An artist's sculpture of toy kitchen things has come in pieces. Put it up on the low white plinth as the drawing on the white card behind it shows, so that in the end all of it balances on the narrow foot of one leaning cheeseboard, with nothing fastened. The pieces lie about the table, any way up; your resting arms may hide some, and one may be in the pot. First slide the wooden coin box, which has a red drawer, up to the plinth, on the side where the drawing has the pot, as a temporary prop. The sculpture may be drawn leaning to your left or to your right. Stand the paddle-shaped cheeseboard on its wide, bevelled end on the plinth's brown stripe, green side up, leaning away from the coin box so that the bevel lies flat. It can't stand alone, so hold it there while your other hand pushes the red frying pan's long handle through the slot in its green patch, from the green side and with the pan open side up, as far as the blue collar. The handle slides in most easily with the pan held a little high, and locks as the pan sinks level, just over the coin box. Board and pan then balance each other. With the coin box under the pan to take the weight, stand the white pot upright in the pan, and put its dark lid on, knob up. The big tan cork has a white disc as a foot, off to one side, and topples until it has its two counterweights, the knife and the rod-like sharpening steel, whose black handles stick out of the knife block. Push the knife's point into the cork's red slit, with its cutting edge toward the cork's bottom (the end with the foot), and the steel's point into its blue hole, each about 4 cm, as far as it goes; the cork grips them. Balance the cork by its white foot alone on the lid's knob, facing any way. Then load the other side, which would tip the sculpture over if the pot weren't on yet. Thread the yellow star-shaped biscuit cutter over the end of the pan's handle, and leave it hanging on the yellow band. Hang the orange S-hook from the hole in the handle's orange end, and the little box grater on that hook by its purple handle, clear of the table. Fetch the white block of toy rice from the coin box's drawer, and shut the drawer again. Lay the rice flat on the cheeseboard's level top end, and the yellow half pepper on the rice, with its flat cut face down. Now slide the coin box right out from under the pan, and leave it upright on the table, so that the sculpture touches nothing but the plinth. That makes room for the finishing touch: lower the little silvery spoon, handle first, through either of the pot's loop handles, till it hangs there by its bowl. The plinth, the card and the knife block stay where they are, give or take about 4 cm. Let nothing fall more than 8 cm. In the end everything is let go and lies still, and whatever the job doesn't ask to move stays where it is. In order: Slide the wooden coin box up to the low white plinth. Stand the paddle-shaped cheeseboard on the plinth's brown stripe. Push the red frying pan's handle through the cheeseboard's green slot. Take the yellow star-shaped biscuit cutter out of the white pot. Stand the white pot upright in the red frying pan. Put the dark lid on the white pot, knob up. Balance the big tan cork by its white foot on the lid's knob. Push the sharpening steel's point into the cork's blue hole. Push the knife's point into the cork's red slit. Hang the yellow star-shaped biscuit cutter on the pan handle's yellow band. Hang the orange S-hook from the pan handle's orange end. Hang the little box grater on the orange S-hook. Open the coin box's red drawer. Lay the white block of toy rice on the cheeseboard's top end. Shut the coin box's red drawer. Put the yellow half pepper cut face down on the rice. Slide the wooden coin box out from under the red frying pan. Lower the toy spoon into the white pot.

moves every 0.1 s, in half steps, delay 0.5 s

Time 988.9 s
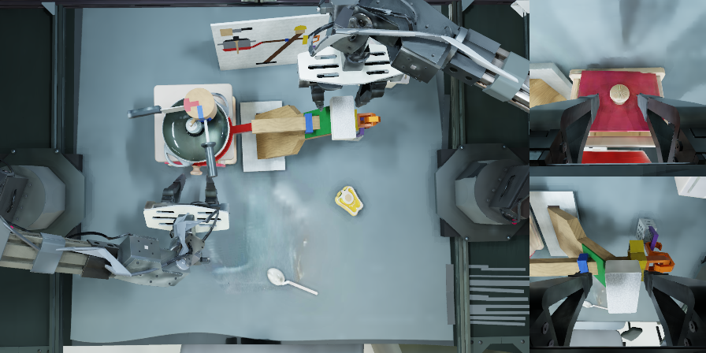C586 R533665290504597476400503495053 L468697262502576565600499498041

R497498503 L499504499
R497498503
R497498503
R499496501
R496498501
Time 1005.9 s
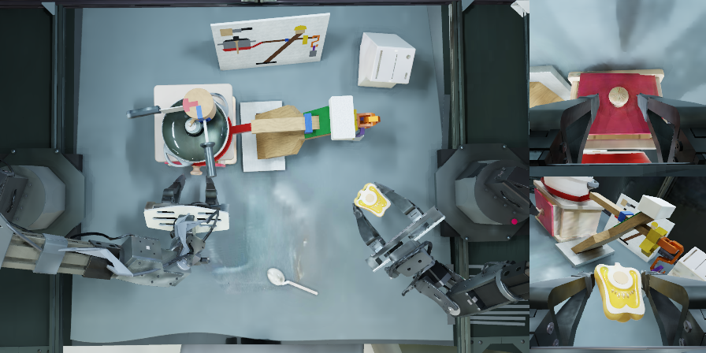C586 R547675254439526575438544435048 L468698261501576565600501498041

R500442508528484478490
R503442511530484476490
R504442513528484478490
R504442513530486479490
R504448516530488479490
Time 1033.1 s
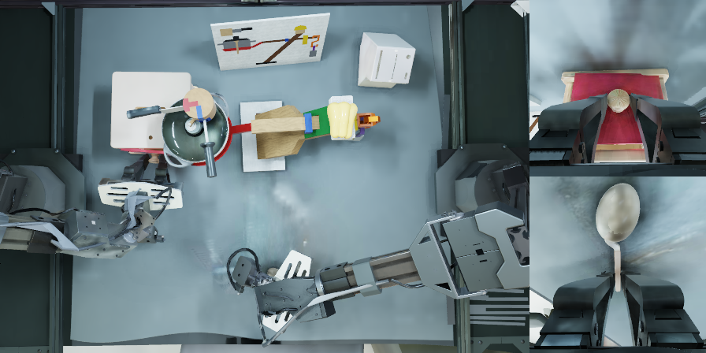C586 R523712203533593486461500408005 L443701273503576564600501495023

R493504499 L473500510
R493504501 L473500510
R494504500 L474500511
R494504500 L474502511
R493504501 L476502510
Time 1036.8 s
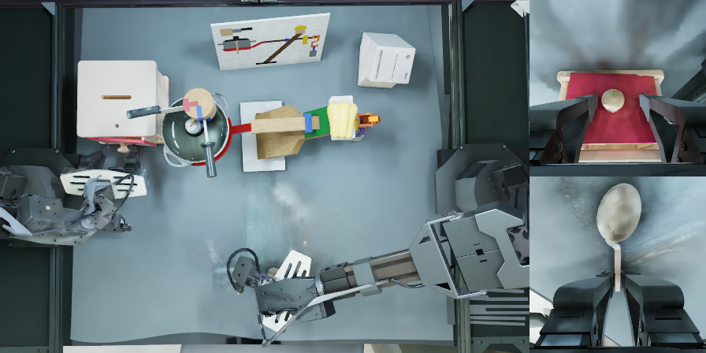C586 R523712203533593486461500408005 L429701278501576564600501499046

R494504500
R494504500
R494504500
R494504500
R496504499
R494504500
R493504501
R494504500
R494504500
R494504500
R494496500 L500494497
R494486500 L500490494
R494464500 L502480484
R493444499 L503472475
R489434500504498507495 L507462465
R483430503510494513495 L512454460497504497500
R480442508520488517495 L522450451497506489500
R480454514527482519495 L527450442496508482500
R479458515530480521495 L534456430492512472500
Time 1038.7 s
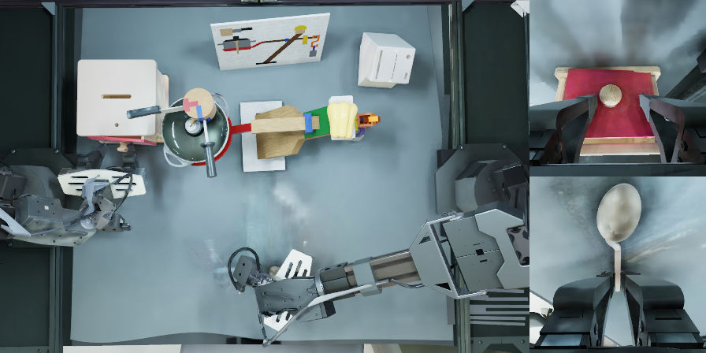C586 R525710204536592489462504408005 L428697276499576565600501501046

R473456518531480523495 L537462421488512465500
R467452518531482526495 L535466418485514462500
R465450518532482527495 L533468414483516460500
R472456508518488521495 L522478439487512473500
R469452505520490523495 L516478436486512474500
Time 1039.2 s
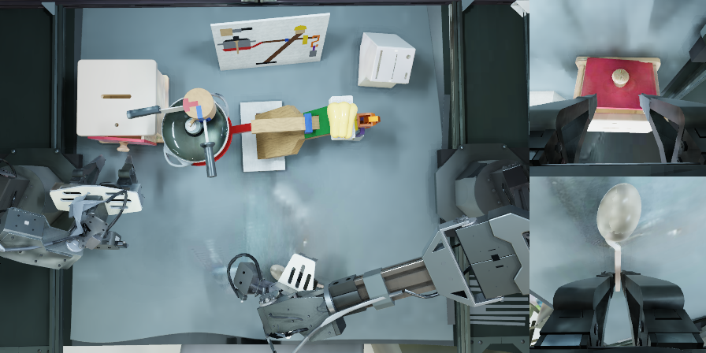C586 R525704209532594509472519406005 L432688268507576565600492498046

R465446510522488526495 L516474428480512472500
R469452503517490523495 L513478436483512477500
R469446500517490526495 L509476432480512477500
R462438504522490528495 L508470425476512473500
R466444500515492524495 L505476436482512479500
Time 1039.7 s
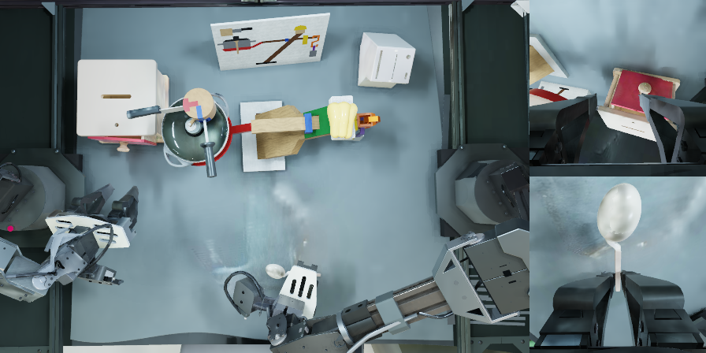C586 R522700214520592534481538409005 L437682255530577557595468493046

R468438496515490527495 L506476435479510479500
R463430497520488531495 L510470428472508474500
R460422500524488533495 L532464421469506471500
R463424500525488534495 L549464424469502471500
R469438500517492528495 L544472445476498479500
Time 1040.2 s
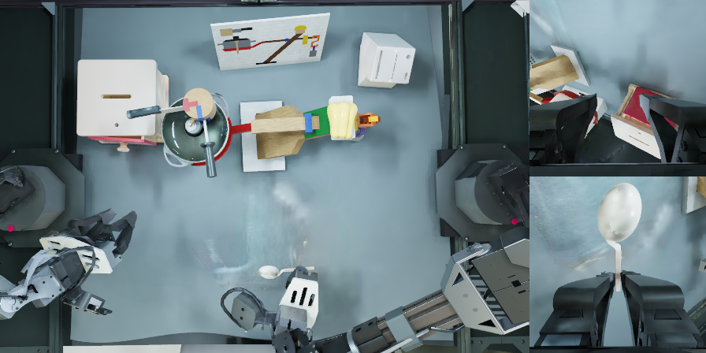C586 R518693216505584554485554417005 L439677241548576543586449493046

R472448508515494524495 L551476455479496481500
R473456518518496521495 L563472455478494480500
R476462524520496520495 L565472458478494480500
R480472525521494519495 L568472458476496479500
R481478527524494519495 L571472455475496477500
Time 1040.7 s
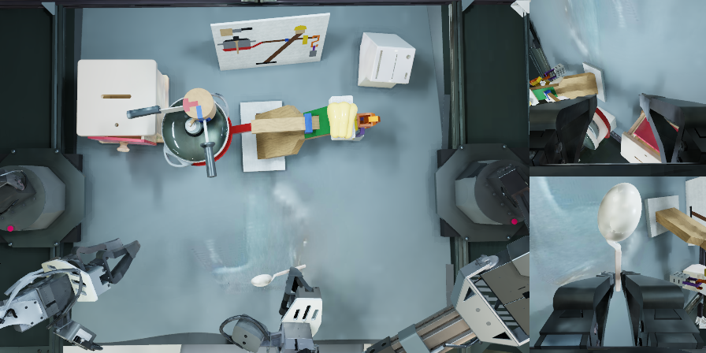C586 R513684218487572569483566427005 L446671229562572530575434503046

R480480525524494519495 L572470457476496479500
R480480525524494516495 L575470460476496479500
R480482522524492516495 L578468460476496479500
R481482521524492516495 L581468462475496477500
R479480518525488517495 L575470465475498480500
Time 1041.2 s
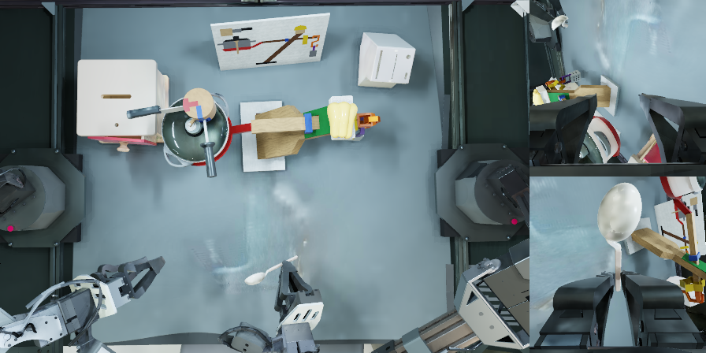C586 R510680223478558578478575438005 L459667223570567524565426517046

R479480515525488517495 L567474468478500483500
R480482511523488514495 L554474472482500484500
R479480510527486516495 L537480475487502490500
R476476510530482519495 L524482479490502493500
R475476503532480519495 L511486483492502494500
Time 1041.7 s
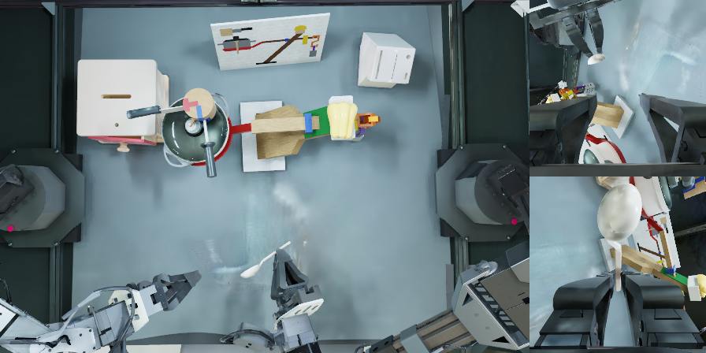C586 R507677229468538587474585454005 L477662217578560518552421533046

R476474498528480517495 L506486486493502496500
R482480496521484516495 L503486486496504496500
R482482493517482514495 L502488484494504497500
R483482489518482513495 L502490487494502497500
R483482489517482511495 L500488486494502497500
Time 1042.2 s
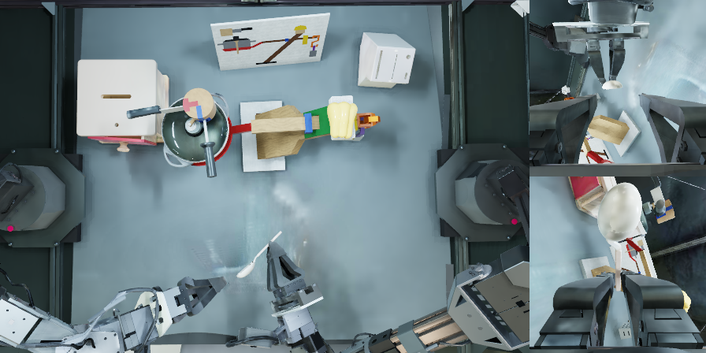C586 R503674232456517588471590469005 L483660216581557516548421538046

R485486487513484510495 L500488486494502497500
R489488489510486510495 L500488486494502497500
R492490491506492509495 L500488486494502497500
R494492494501496507495 L500490486
R496492496499498504495 L500488486494502497500
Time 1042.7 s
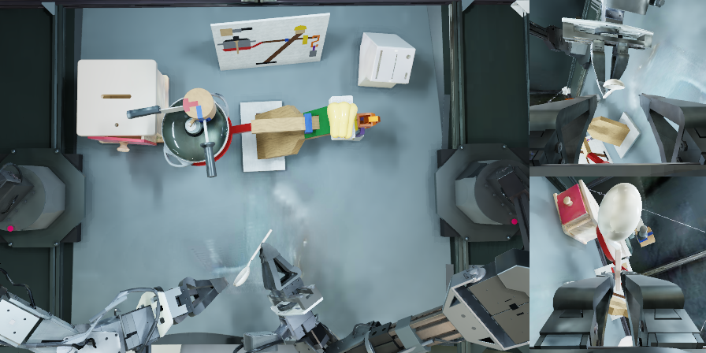C586 R500671231444498583468593481005 L483660215581556515548421538046

R496494496 L500488486494502497500
R496492496497498506495 L500490486494502497500
R496492496497498506495 L500488486494502497500
R497494497 L500488486494502497500
R497494497 L500488486494502497500
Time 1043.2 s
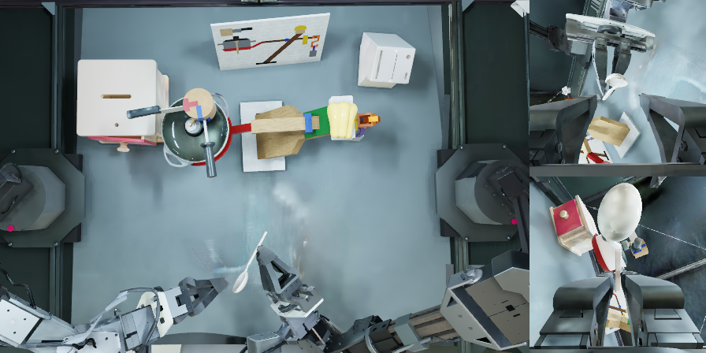C586 R499671230441493580466593484005 L483660215581556516548421538046

R496494496 L500488486494502497500
R497494497 L500488486494502497500
R497494497 L500488486494502497500
R497494497 L500490486494502497500
R496492496 L500490486494502497500
R497494497 L500490486
R497494497 L500490486
R497494497 L500490489
R499494496 L500492489
R497494497 L500492489
R497494497 L499492487
R497494497 L499492487
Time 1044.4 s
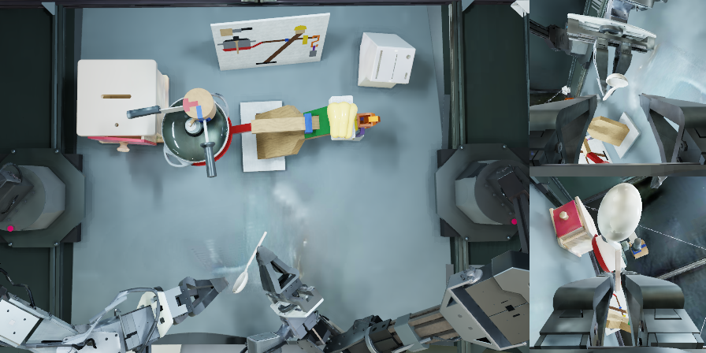C586 R499670230441493580466593483005 L484660215581556515547421539046

R499494496 L499492487
R497494497 L500492489
R499494496 L500492489
R497494497 L500494489
R499494496 L499494490
R497494497 L499494490
R497494497 L499494490
R499494496 L506494489
R497494497 L514496489
R497494497 L521506493
R497494497 L524514502
R499492496 L525518509501500499500
R497494497 L527516510
R497494497 L518510507
R497494497 L517510506
R497494497 L517508506
R497494497 L514508506
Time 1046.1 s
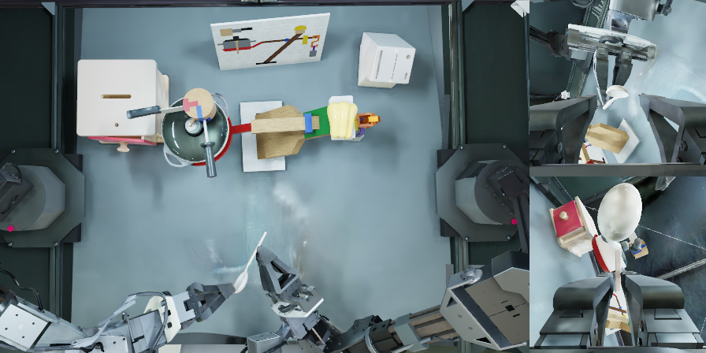C586 R499670230441493580466593483005 L488661214582555513547421539046

R497494497 L514506509
R497494497 L516506507
R497494497 L514506506
R499496499 L508504506
R499496499 L506502503
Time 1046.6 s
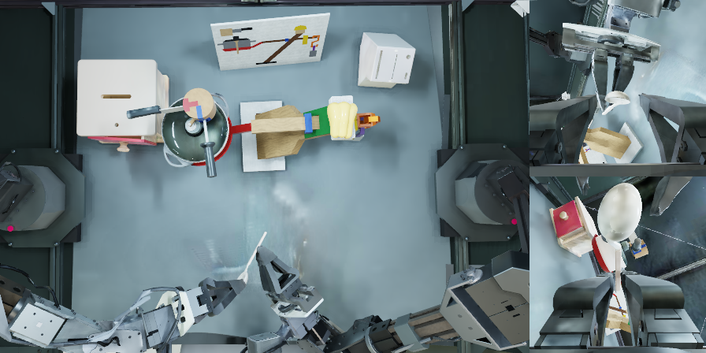C586 R499670230441493580466593483005 L491664214582555513547420538046

R499496496 L501502507
R499496499 L497506508501498501500
R499496499 L496506510
R499496499 L496504510
R499496499 L496504507
